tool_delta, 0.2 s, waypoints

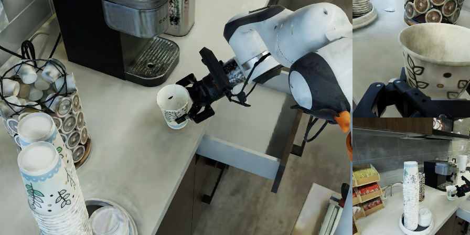R -10 916 792, -86 40 -30, -36 -7 93, 74. Camera 996, 0 77 64, 100 0 0

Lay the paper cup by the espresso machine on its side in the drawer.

R494487454508476489460
